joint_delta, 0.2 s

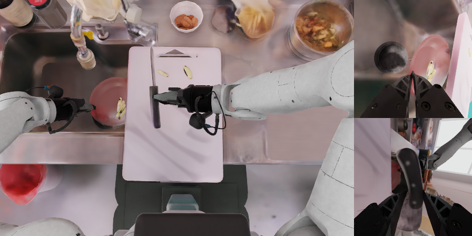R joints -156 77 104 -109 -6 1 -54, 347 77 161, 10 95 -30, -9 31 95, 37. L joints 35 -11 6 -87 -122 36 -7, 367 318 -16, 27 -51 -82, 21 -80 57, 3. Camera 140 11 861, 21 1 -98, 1 -100 -1

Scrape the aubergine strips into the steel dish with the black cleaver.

R466376455536408483494463 L500500500500500500500497
